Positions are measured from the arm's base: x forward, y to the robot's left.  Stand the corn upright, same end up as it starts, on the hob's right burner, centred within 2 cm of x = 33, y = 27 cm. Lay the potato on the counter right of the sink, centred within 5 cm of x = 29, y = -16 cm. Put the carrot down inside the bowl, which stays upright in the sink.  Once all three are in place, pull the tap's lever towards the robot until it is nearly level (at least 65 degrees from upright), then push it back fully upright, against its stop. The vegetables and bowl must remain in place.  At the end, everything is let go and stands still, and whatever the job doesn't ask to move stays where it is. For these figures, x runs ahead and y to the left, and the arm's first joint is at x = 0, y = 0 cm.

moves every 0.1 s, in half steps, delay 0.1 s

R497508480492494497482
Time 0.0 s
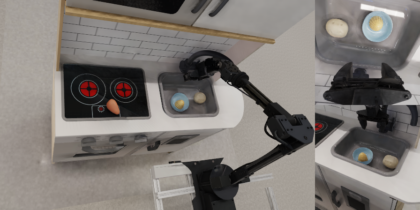C558 R600664358491597523406500466056

R496520456483490492483
R496530446477488490491
R497540438474486488500
R500526457483492492500
R501526463483492492500
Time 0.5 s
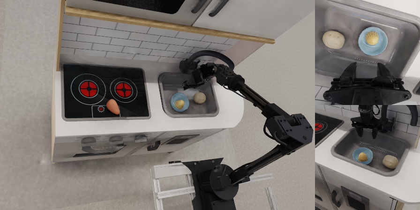C558 R599669350495599512409500459040

R502532461479492491500
R500534460479492491500
R502524471486494495500
R503520477489496494500
R504522478488496493500
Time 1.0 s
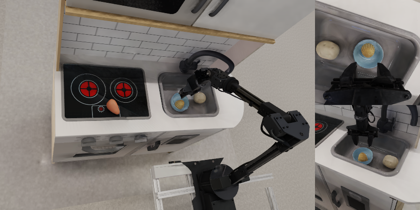C558 R599674345499600502411500454040

R504524478486494495500
R505520481488496496500
R504508491494502498500
R502498501502506501500
hold
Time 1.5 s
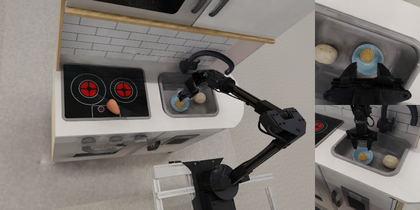C558 R599677343501600497412500452040

R504500495
R505500494
R505500494
R504502495
R501502496
R501500496
R501500496
R504502495
R504502495
R501500496
R501500496
R502502494
R501500496
hold
R504502495
R502500494
R501500496
R501500496
R502500497
R504502495
R504502495
R501500496
R501500496
R502502494
R505522486494502498500
R510542480491502496500
R511554479491502496500
R509554479492502497500
R506538489
R504526495500502500500
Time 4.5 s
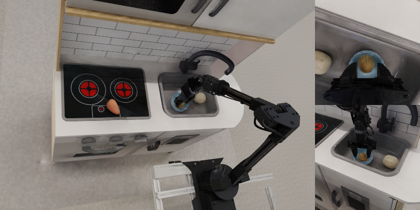C558 R599685341502600495412499452040

R500508500502502501494
R497494500500500500494
R500496500500500500488
R500500497500502500488
R497476500502500501488
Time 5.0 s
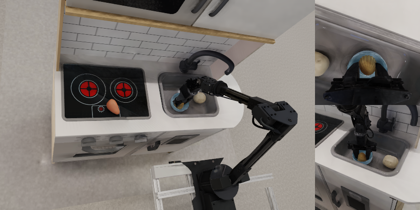C558 R599687342501600496412499452031

R494454505504496501494
R488442506503494500494
R484442501500492500494
R491470496500496500504
R499496494500502500500
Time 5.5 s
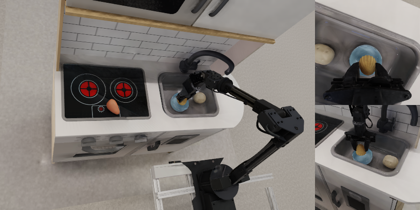C558 R598678343502600496414500449031

R506508492496504499500
R504506491
R502504494
R502502497
R504500495
R502502494
R501502496
R501500496
R502502494
R502502497
R502500497
R502502494
R502502494
R502502494
R502502494
R502500497
R502500497
R502502497
R502502494
R502502494
R502502494
R501502496
R502502494
R504500495
R502500497
R501500496
R484480501502500501500
R468458506506496502500
R450452502506492502500
R440452497503492502500
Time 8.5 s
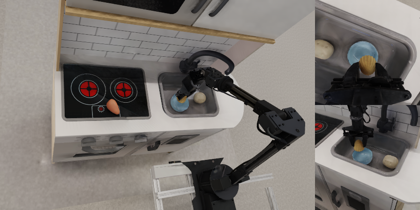C558 R594673343502600497415500447031

R436468491497492500500
R434478490496492499500
R433484489496492499500
R433490486496492499500
R433496486496494499500
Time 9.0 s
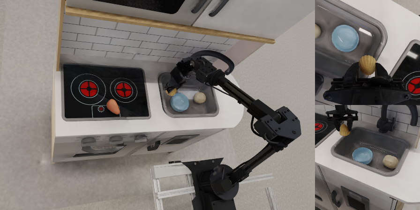C558 R579665343501600498419500441031

R430498487496494499500
R430502487496492499500
R430508487496492499500
R430512487497492498500
R430516487497492498500
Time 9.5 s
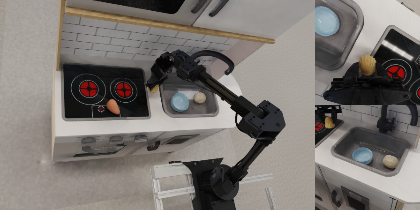C558 R561664342501600498423499436031

R433518486497492498500
R433518486497494498500
R437518490497496498500
R446520489
R467516490
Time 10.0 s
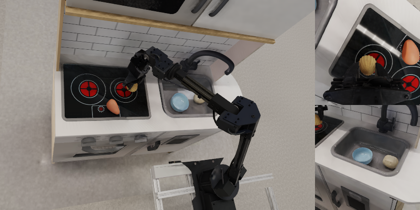C558 R545667340501600497427499432031

R480520493
R485524493
R494530491
R503526490497502498500
R506522489
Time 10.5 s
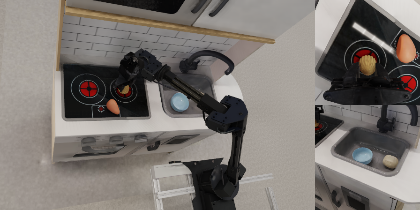C558 R540671339502600497427499431031

R504516491495504496500
R506504499498502496500
R505494504501502498500
R505494504501502498514
R506496502498502499513
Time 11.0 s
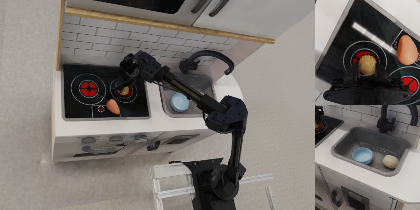C558 R540672339502600497427499431033

R506498499498500499508
R504498501
hold
R504498498
R504498498
hold
hold
R504502498
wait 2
R499476502502502501500
R496452502503500502500
R489442484506496502500
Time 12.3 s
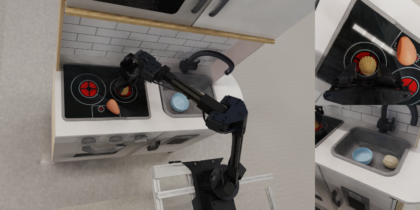C558 R541670339503600496427499432043

R487442465504494501500
R483456447502488501507
R476466436503486502507
R484480458502492501500
R486496462502492501500
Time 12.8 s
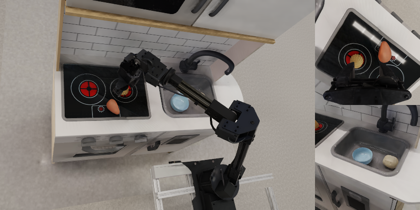C558 R537659330501600498432500426049

R487508457501492498500
R489508459501492498500
R487502470502492501500
R492508481
R493514490503498502500
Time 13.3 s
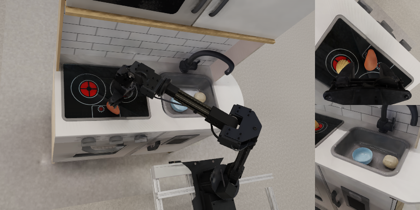C558 R535661322503600498437500422049

R494516491
R494512488502496501500
R496514489
R496512492
R497502498
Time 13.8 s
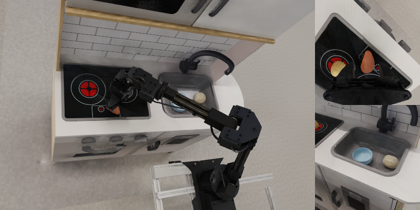C558 R534663320502600499438500421049

R498494503500502503500
R498494503
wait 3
R503524500498502499500
R508546499495504496500
R508554499495504496500
R507556498
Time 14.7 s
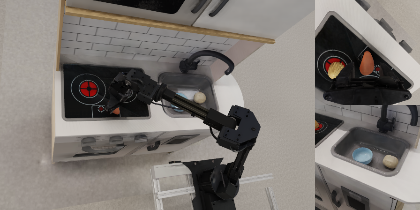C558 R534667320501600499438500421049

R504540501
R502526501500502500500
R496506502502500504492
R493490500503498502492
R496492499502498501484
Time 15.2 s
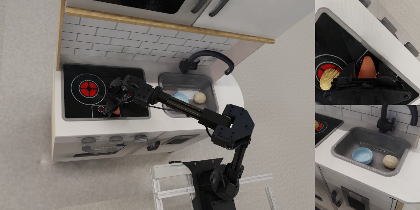C558 R534673320501600499438500421044

R498498499500498500484
R510486503499500502484
R522472504497502500484
R521472506500500503484
R520482510500498503492
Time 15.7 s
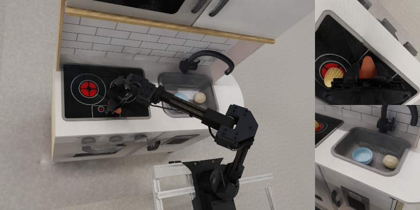C558 R535670321500600499438500421031

R517490508500496503492
R516492505499498502492
R514490505500498503490
R511490506
R503496502
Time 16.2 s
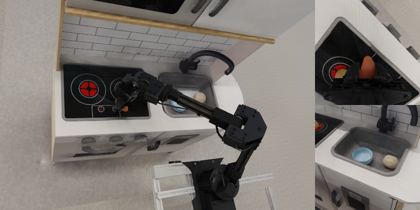C558 R539668322501600499440500420031

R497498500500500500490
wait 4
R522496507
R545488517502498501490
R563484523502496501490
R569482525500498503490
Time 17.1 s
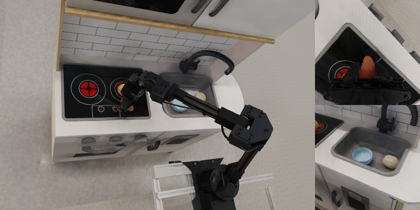C558 R545667323501600499442500418028

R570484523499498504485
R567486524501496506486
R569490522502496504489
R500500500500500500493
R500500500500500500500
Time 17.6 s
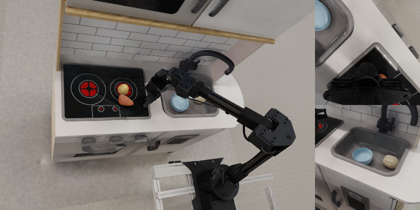C558 R560665328500600499446499416001

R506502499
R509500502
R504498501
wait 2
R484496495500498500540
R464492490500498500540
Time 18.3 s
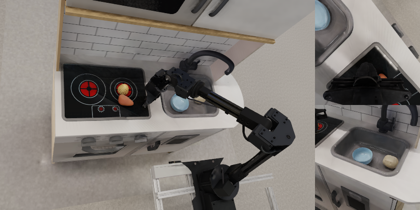C558 R560665328500600499447499415006

R453492486502496497533
R445492483506492495513
R463498486505494494500
R469502488506494495500
R469504494509494494500
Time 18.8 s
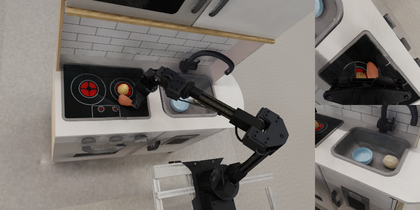C558 R550662326500600503450502414044

R469504491509494494500
R474504491508496496500
R478504493508496496500
R481504498509498494500
R481506498508498496500
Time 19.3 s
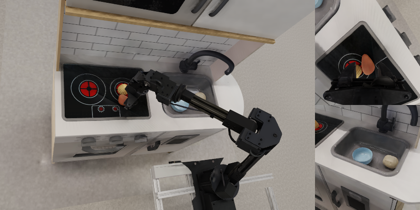C558 R545662325503599511453511412044

R481506498506498495500
R488504499504500495500
R497504498501500498500
R503500502
hold
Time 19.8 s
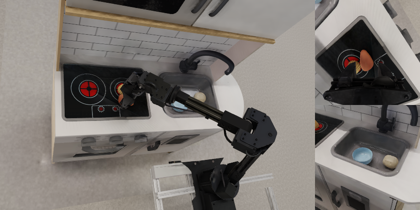C558 R542662325504599514454514412044

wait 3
R508524503
R514546505498504496500
R514554505498504493500
R511556509
R507540508
R502526507500502500500
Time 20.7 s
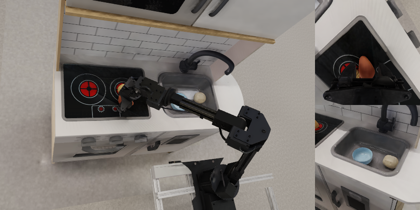C558 R543671326506599514454515413044

R493506502502500504492
R490490497501498506492
R492492497500498503484
R496498499500498500484
R510484500500500500484
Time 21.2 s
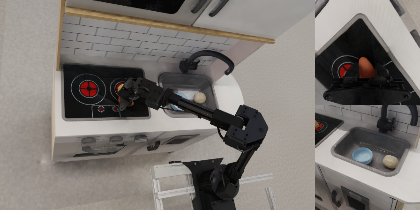C558 R543672326505599515454515413031

R522470501499502502484
R522470504499500502492
R521482506499500502492
R518490503499500502492
R514490501
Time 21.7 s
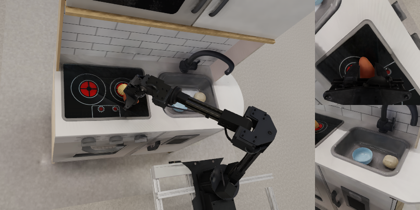C558 R546668327505599515454516413030

R513490503
R510492503
R506496499
R497498498
R497500498
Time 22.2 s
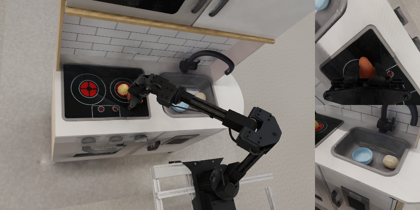C558 R549667328505599515454516413030

R498500496
R497498498
hold
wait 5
R522494504
R546488510497500500490
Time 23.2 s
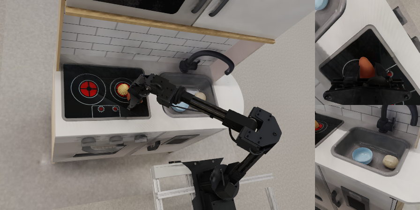C558 R549667327505599514454515412030

R565484517
R570482521498504503490
R570486521
R569490522499502502490
R568498519
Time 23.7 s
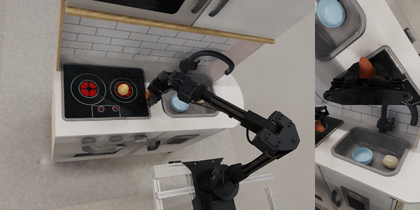C558 R564664331505599511455512411030

R567500521499502502490
R568506519
R568512519499502502490
R569522518496502499490
R567528518
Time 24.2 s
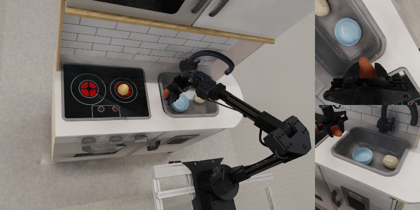C558 R580666335504600509457510410030

R563536516496502499490
R563542513493500500490
R559548512
R554552509494502501490
R533536503
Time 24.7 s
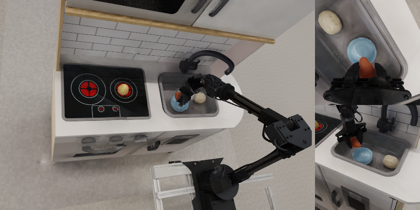C558 R595674339503600508459508409030

R524536501
R519542502
R518540499496500499490
R513532500497498498490
R508530499
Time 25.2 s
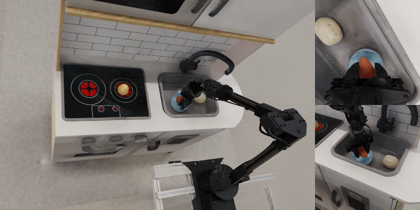C558 R600682341503600506459507409030

R506524499
R506520499501500498490
R505520504
R506516499
R500504500500500500490
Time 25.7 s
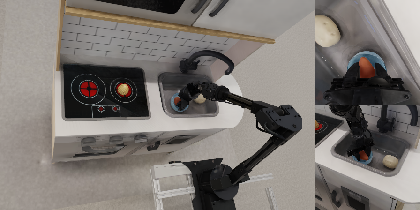C558 R600687341503600507460508409030

R495494506502498501490
R495494506503498500514
R498496503503498500507
hold
hold
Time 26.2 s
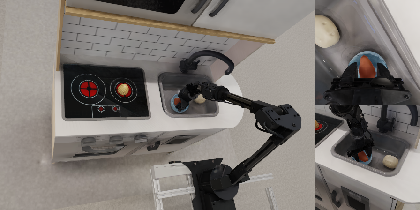C558 R600687341503600507460508409038

hold
hold
R496476505503498502500
R494452508506496502500
R512440514503492502500
R528442519500486500500
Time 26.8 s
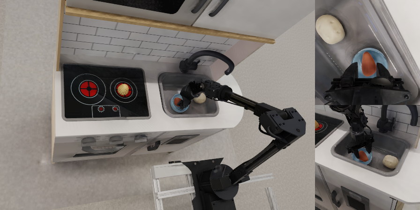C558 R599681342502600509463509407037

R549456522496482499519
R561468522494478498519
R567486521491478498511
R565500520488478499500
R541504512492490501500
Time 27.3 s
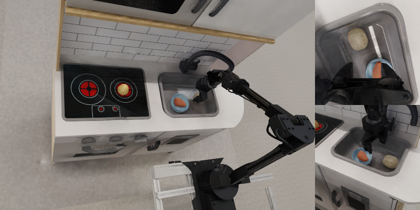C558 R612672347502600506487506401055

R533516510493490502500
R533520510492482501500
R536522510492488501500
R526518505493494502500
R519518505496492502500
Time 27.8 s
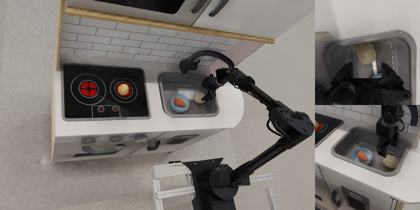C558 R620675350502600502501502400055

R514520505496486502500
R511518506498488503500
R509518504499492502500
R509516504499492502500
R504510498497496500500
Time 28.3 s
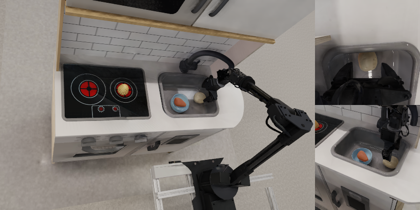C558 R623678351501600500512500401055

R499504492496500499500
R499502492
R498502496
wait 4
R499524492496500499500
R495544486493500500500
R495554486493500500500
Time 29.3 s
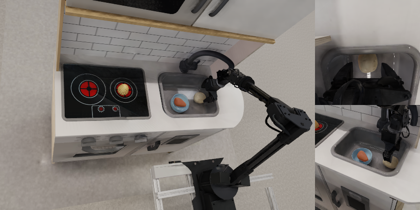C558 R623680351500600499513499401055

R495554486
R496540492
R497528498500500500500
R501508506503500500492
R505494506503500500492
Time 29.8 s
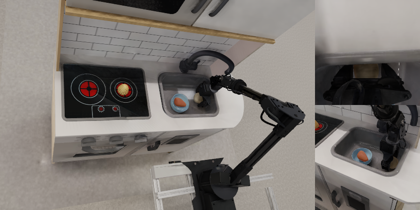C558 R623689350500600499513499401054

R504494505500500500484
R503498502500500500484
R498476506503500500484
R494452511506500499484
R496438509506498499492
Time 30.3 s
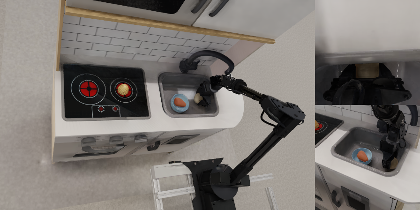C558 R623687350500600498513498401042

R499438504503500500492
R500468500500500500492
R501494498
R504508495497502500490
R502508494
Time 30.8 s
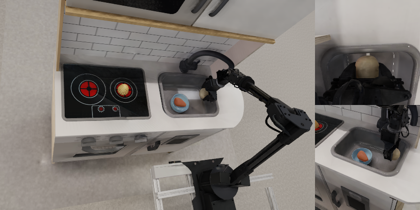C558 R623678351500600500513500401042

R502504497
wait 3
R502476504503500500490
R506452509506500499490
R511444489501500498490
R517444471
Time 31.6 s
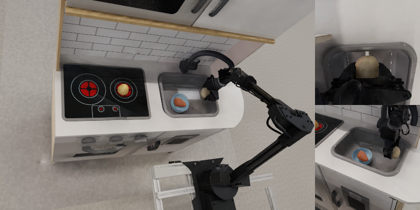C558 R623674350500600499513499401042

R525454454498508499490
R529464442496514499490
R535468444498524499490
R540470450501532498490
R550474468503536500490
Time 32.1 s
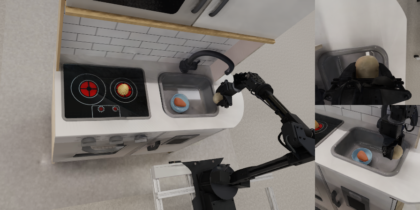C558 R629664339501600498501498400042

R556478483503536500490
R561492506501538498490
R562504527500538500490
R557518541500536500490
R551530542498536499490
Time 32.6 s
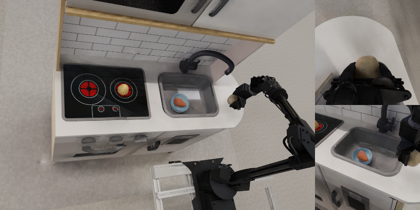C558 R642662340501600500470500405042

R529520525498520499490
R520530513497516500490
R519538512497520500490
R517532508497516500490
R510528500497508500490
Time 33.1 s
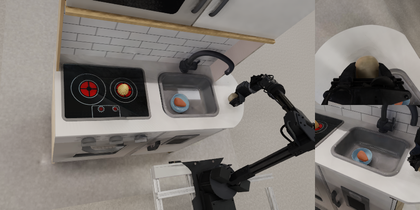C558 R648669345499600497452497412042

R504528498
R502526494497504500490
R502516494
R501516496
R502518497
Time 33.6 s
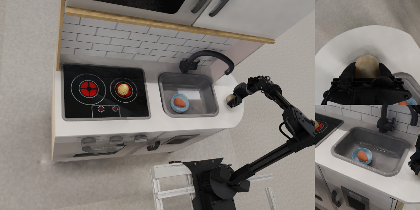C558 R649673346500600498449498414042

R501516496
R500504500500500500490
R498496503
R498494503503500500515
R499494504503500500515
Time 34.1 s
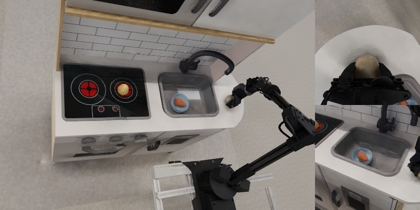C558 R649674346500600498449498414043

R499498502500500500510
hold
hold
hold
R500476503505500496500
R502452507509502494500
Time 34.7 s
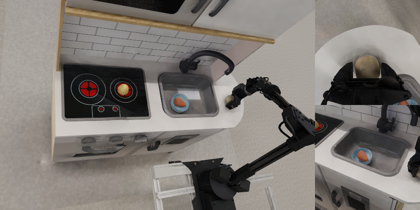C558 R649674346500600498449498414055

R494444501518506493500
R486452492523512493500
R476456495528514493492
R469460501530514493492
R462464506534516496484
